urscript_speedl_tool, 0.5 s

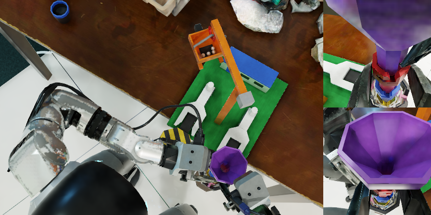R 132 855 73, -46 39 80, 87 3 49, 28. L 125 886 78, 95 25 -20, -21 1 -98, 40. Camera 987, 0 97 24, 100 0 0

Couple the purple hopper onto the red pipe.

speedl(in_tool([0.005, 0.002, -0.002, -0.01, 0.00, 0.00]), a=5) # right
rq_move(127) # right
speedl(in_tool([0.004, 0.001, 0.000, 0.00, 0.01, -0.01]), a=5) # left
rq_move(255) # left
